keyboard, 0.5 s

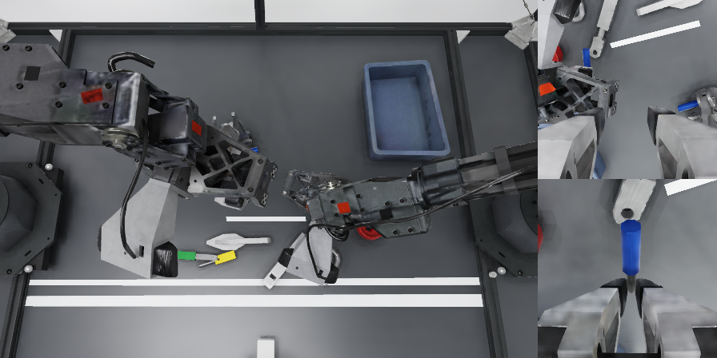R 100 650 167, 10 94 31, -94 -1 34, 5. L -48 460 125, 30 95 -4, -90 30 32, 30. Camera 704, -1 96 29, 100 1 0

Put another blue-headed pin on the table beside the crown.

R> a14 f8 w54 x5 L> w1 x1
